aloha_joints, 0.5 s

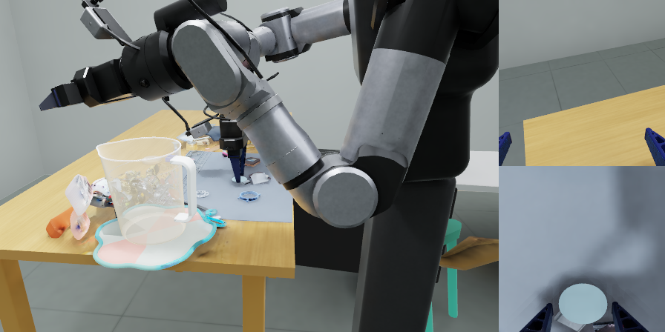R joints -80 -38 73 -99 -79 84 -15, 318 -54 18, 0 0 -100, 7 -100 0, 46. L joints -23 12 11 -129 16 70 92, 534 221 240, 95 -14 -27, -15 -99 -2, 103. Camera 111 752 346, 21 -92 -34, -98 -22 0
[-0.397, 0.201, 0.198, -2.256, 0.283, 1.225, 1.612, 1.00, -1.393, -0.665, 1.281, -1.727, -1.380, 1.463, -0.258, 0.44]

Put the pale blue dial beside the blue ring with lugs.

[-0.397, 0.201, 0.198, -2.256, 0.283, 1.225, 1.612, 1.00, -1.402, -0.673, 1.271, -1.739, -1.393, 1.472, -0.255, 0.24]
